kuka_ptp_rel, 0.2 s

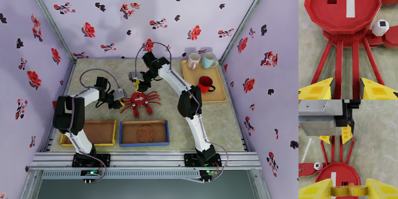R joints 32 136 133 -68 -38 -65, 387 65 148, -12 66 -74, 97 22 4, 37. L joints -7 101 57 -28 38 64, 339 158 47, 17 -64 -75, -97 -23 -2, 28. Camera -174 2 949, 51 -1 -86, -1 -100 1

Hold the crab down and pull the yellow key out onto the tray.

R: PTP_REL {A1 -0.06, A2 2.15, A3 7.87, A4 -5.22, A5 -0.25, A6 0.00}
R: GRIP(26.8)
L: PTP_REL {A1 0.04, A2 0.08, A3 0.08, A4 -0.06, A5 0.04, A6 0.06}
L: GRIP(17.5)
